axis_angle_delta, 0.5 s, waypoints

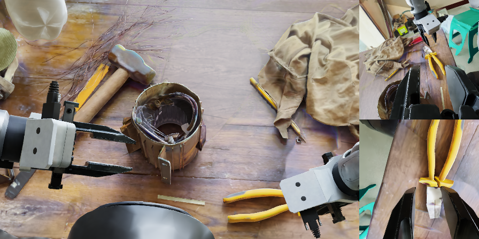R 162 -214 99, -9 21 -97, 93 37 -1, 27. L 153 54 289, 5 -93 -37, -95 7 -30, 26. Camera 4 -24 754, 39 3 -92, 9 -100 0

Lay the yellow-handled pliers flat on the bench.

right position: -0.1 0.5 0.2; rotation: 0.96 0.27 -0.05 2.0; gripper: 2.7
left rotation: -0.08 0.98 0.21 0.2
